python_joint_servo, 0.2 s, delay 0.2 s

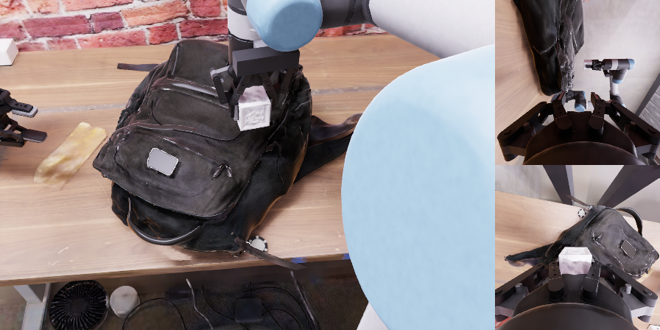R joints -172 -88 105 -107 -90 179, 465 -52 230, 0 0 -100, -15 99 0, 50. L joints -162 -47 74 -34 -145 84, 508 342 187, -29 -95 -8, -3 -8 100, 55. Camera -103 24 727, 66 -8 -75, -11 -99 1
right.servo_j([-3.001, -1.541, 1.834, -1.862, -1.575, 3.124])
right.gripper.move(0.050)
left.servo_j([-2.830, -0.828, 1.286, -0.596, -2.529, 1.461])
left.gripper.move(0.055)

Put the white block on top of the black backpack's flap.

right.servo_j([-2.841, -1.447, 1.811, -1.934, -1.575, 3.283])
right.gripper.move(0.009)
